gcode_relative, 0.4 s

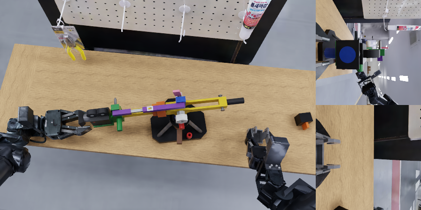R 442 -293 195, 87 1 -49, 0 -100 -1, 46. L 415 243 231, 18 -98 5, -98 -18 -1, 32. Camera 136 -7 1164, 36 4 -93, 11 -99 0

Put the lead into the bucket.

T1 G91 G1 X-0.1 Y0.0 Z-9.4 A0.0 B0.0 C0.0 S1.7
T2 G91 G1 X0.0 Y0.0 Z0.0 A0.0 B0.0 C0.0 S32.7
